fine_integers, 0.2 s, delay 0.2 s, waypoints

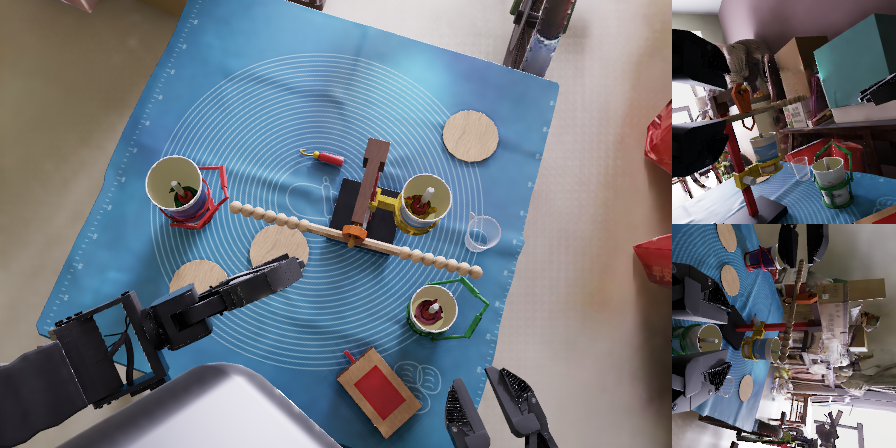R 254 -133 192, 69 69 -21, 71 -71 0, 31. L 277 120 247, 78 -62 -5, 16 28 -95, 35. Camera 165 10 941, 25 12 -96, 43 -90 0
25432,-13315,19211,-19640,-8101,-15898,3098,27737,11953,24719,-5160,17635,-14272,3503

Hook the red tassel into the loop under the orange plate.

25346,-13383,19225,-19716,-8071,-15872,3012,28405,11719,27719,-49,20632,-12744,2232
